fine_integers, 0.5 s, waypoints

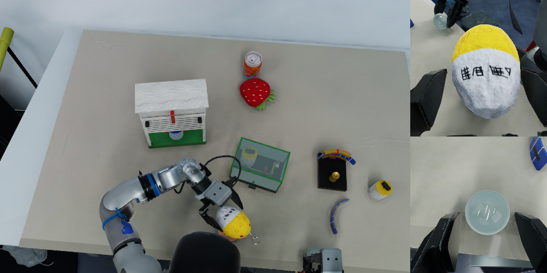R 117 -291 23, 70 7 -71, 9 -100 -1, 59. L 188 -42 131, -54 -68 -50, -78 62 1, 75. Camera -34 12 1058, 44 3 -90, 7 -100 1
11685,-29107,2295,-28663,-1316,-11706,5888,18789,-4236,13057,9353,-19188,5288,7544

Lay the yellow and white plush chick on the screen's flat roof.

12051,-29097,2403,-28624,-1333,-11824,4212,18596,-4262,12988,9377,-19189,5239,5871
